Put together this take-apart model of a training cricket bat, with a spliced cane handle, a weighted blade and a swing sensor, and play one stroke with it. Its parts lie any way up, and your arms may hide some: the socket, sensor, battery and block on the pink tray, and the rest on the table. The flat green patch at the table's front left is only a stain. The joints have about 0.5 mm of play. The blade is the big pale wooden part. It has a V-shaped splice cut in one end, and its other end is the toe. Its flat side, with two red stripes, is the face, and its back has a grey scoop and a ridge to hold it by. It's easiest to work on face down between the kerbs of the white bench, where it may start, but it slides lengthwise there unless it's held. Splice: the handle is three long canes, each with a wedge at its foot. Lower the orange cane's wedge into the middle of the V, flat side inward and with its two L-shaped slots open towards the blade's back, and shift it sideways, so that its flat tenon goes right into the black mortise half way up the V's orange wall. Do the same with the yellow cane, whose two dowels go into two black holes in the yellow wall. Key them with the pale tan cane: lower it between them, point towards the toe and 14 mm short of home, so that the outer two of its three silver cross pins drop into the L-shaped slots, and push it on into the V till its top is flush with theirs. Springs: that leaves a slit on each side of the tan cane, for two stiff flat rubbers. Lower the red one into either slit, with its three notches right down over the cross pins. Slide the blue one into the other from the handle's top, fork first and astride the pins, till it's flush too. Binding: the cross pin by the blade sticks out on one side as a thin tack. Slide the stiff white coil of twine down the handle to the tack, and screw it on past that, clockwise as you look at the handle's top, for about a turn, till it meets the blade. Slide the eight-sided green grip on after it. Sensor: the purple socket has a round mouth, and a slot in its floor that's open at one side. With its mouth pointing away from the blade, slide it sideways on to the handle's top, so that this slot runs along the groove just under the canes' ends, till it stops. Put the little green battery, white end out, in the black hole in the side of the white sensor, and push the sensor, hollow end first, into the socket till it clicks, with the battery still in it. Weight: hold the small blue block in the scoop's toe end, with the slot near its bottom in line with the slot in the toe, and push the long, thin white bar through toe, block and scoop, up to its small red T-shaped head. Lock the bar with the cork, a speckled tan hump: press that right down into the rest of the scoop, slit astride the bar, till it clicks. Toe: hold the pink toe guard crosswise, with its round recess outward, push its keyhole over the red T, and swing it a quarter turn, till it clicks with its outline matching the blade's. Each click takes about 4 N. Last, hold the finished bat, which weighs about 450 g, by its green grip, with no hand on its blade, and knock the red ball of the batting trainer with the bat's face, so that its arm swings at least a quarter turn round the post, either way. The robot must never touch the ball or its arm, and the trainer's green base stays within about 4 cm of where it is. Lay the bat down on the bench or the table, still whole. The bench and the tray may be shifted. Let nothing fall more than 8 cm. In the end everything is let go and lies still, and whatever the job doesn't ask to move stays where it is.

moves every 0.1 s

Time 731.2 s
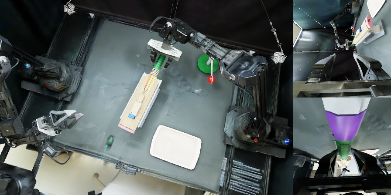C575 R514710341480590460590500456043 L439673281593498538502600500061

hold
hold
R499500501500500500460
R499500501500500500460
R500501500500500499470
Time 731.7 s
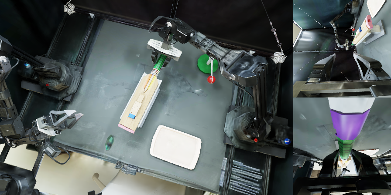C575 R514709341480590461590501456030 L439673281593498538502600500061

R500502500500500499470
R500502501500500500470
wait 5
R498499496
R496497492
R494489490504500504490
